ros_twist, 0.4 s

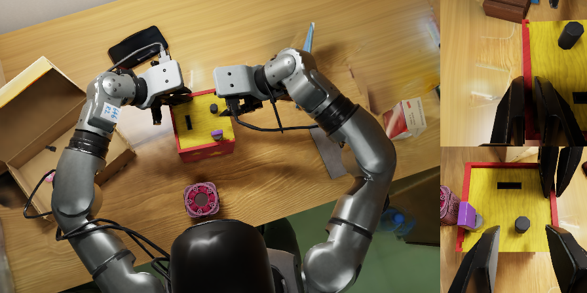R 326 -29 172, -4 71 -71, 100 5 0, 36. L 363 35 137, 4 -76 -65, -100 -6 0, 7. Camera 97 10 942, 19 -3 -98, -15 -99 0

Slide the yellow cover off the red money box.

right_twist: {linear: {x: 0.003, y: 0.024, z: -0.045}, angular: {x: 0.01, y: 0.02, z: 0.03}}
right_gripper: {position: 0.036}
left_twist: {linear: {x: -0.001, y: 0.000, z: 0.000}, angular: {x: 0.00, y: 0.00, z: 0.00}}
left_gripper: {position: 0.000}
